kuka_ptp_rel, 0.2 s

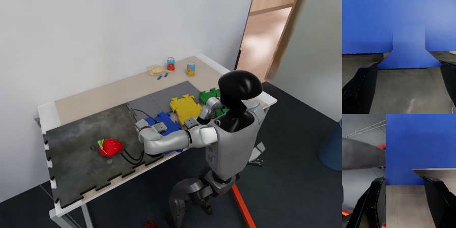R joints -66 -28 60 -28 67 72 1, 171 69 36, -1 57 -82, 100 5 2, 41. L joints -48 99 -62 -9 -30 2 -61, 211 244 44, 1 -33 -94, -100 -4 0, 66. Camera -354 467 828, 63 -35 -69, -48 -88 0

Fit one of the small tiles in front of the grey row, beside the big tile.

R: PTP_REL {A1 0.02, A2 0.42, A3 0.55, A4 1.13, A5 -0.40, A6 -0.54, A7 0.48}
R: GRIP(0.0)
L: PTP_REL {A1 0.03, A2 -1.27, A3 -0.07, A4 1.65, A5 0.16, A6 -0.19, A7 -0.90}
L: GRIP(24.3)
